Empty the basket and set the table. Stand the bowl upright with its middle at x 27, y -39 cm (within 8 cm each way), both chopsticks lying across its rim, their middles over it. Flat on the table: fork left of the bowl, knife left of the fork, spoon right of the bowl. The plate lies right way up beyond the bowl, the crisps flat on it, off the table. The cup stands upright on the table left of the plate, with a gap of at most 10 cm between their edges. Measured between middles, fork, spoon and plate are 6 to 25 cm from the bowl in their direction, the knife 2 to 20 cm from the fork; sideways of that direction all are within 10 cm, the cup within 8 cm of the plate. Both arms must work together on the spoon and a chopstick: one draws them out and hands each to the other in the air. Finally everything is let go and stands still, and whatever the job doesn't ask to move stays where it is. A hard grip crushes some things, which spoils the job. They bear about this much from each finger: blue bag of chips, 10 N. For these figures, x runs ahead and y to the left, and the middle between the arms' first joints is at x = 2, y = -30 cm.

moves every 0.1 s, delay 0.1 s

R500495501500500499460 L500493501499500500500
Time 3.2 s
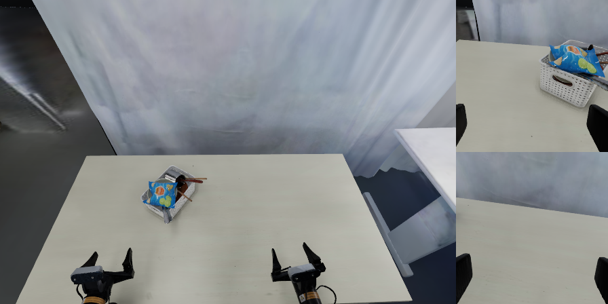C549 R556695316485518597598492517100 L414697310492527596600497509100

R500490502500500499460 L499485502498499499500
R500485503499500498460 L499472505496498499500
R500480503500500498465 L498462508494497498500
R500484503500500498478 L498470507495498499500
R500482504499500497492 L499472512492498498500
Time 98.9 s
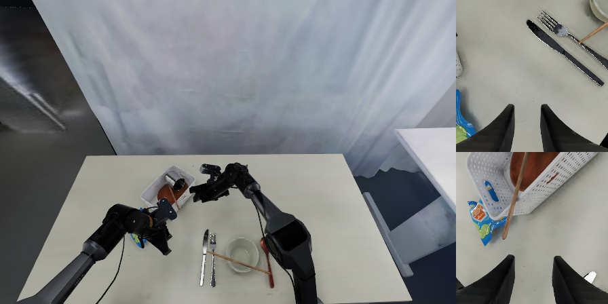C549 R475700360440580503578557527030 L455692322527594521562499422019

R467509502486511506500 L474497514502478499500
R474510500489508504500 L480497511503482499500
R481510499493504502500 L482498510503484499500
R487510498496501500500 L483498510503486499500
R490510498 L484498510502487500500
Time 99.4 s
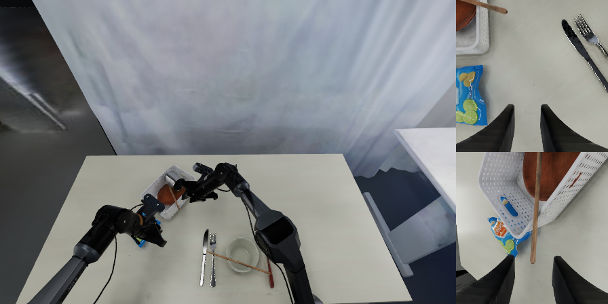C549 R465702362435576500576565508030 L447692325522594528581499441019

R492510497 L486498509502489500500
R494509497 L489497507502491500500
R495507497 L490497507503492500500
R496506498 L490497507503492500500
R496505498 L489497508503492500500
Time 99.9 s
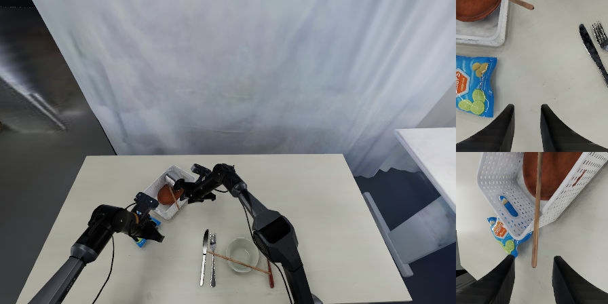C549 R463703361435576499576565507030 L443692327518594530588499452019

R496505499 L490497507503493500500
R496506499 L493497506503495500500
R497506498 L495497505503497500500
R497506498 L496497505503498500500
R497506498 L497498505503499500500
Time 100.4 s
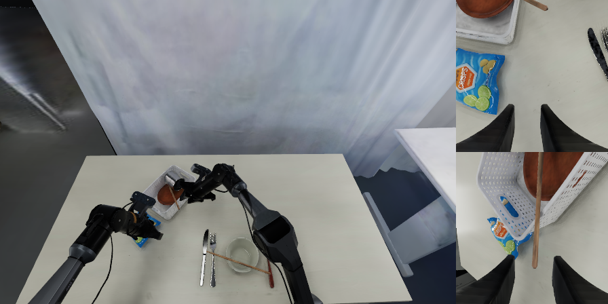C549 R463703361435576499576565507030 L441691328516594531590499457019

R497506498 L497498504
R497506498 L497498504
R497506498 L497498504
R497505498 L497498504
R497506498 L497498504
R497505498 L498498503
R498505499 L499499502
R498505499
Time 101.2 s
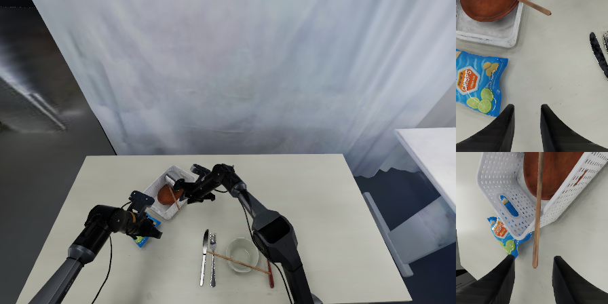C549 R463704361435576499576565507030 L440691329516593533591499458019

R498505499
R498505499
R498505499
R499504499
R499503500
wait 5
R497506501497501502500
R493512501495502505500
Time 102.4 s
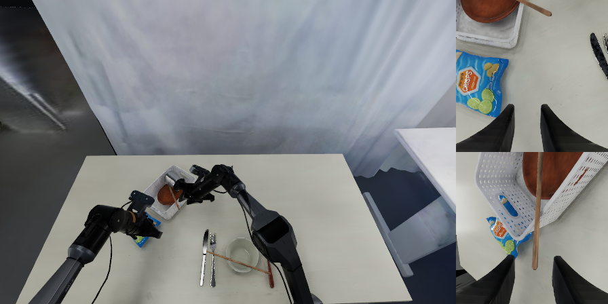C549 R462705361435576499576565507030 L440691329516593534591500458019

R487520501492503510500
R483525502491504513500
R482524503493503511500
R484519503496502508500
R487512502499501504500
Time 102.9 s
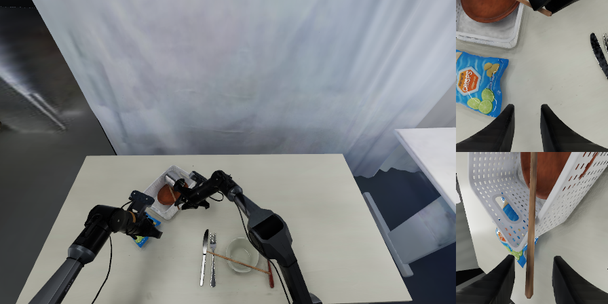C549 R456714360427568494568573495030 L440691329516593534591500458019

R488507500
R491503499501499501470
R495499500501499501470
R498497501501500501485
R502502501500500500495
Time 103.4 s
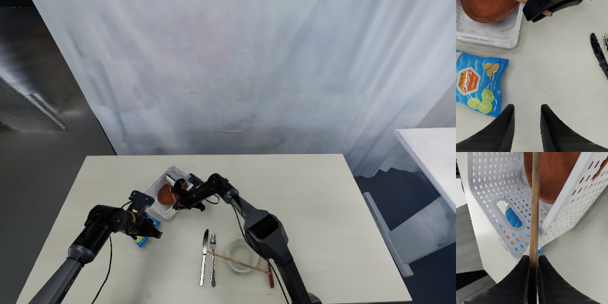C549 R452716360425566494566575494006 L440691329516593534591500458019

R502502501500499500495
R502501501500499500495
R504495495
R506490490499499499495
R510485479
R513481471
R514479466502499501495
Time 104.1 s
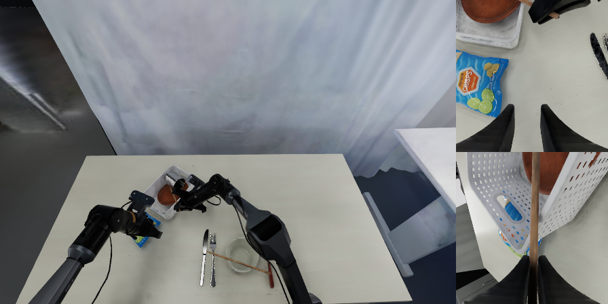C549 R454714357426567493567574492006 L440691329516593534591500458019

R513479464503499501495
R512477465506499503495
R511476468508499504495
R507481478507499504495
R505479484513499506495
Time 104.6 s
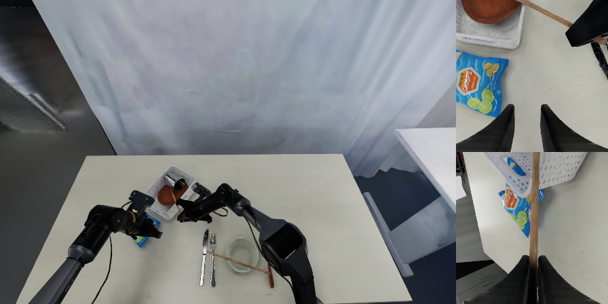C549 R460707343425566496566575496006 L440691329516593534591500458019

R505477485518499508495
R505475485523499509495
R504473487525499510495
R503476490522500509495
R503479493519500508495
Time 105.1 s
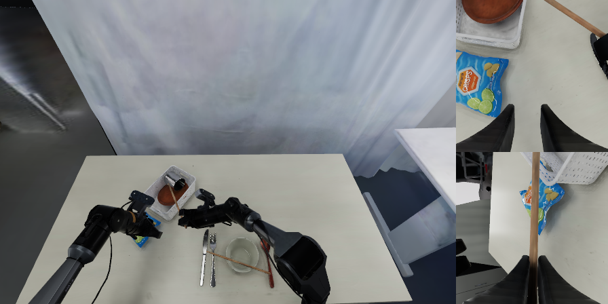C549 R463700337418557510557580515006 L440691329516593534591500458019

R502485496512499505495
R500490498507499503495
R500493499503499501495
R500494498
R500494498
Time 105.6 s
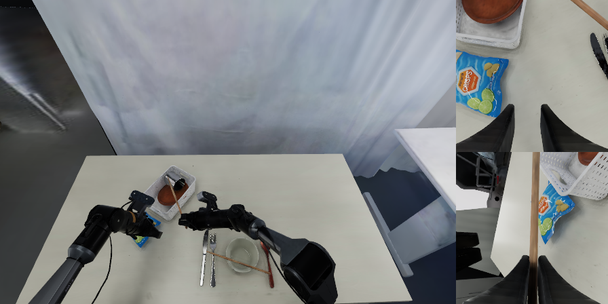C549 R463697336416551517554581524006 L440691329516593534591500458019

R500494498
R500494498
R500494498
R500494498
R500494498
R500495498
R500497498
R499498499
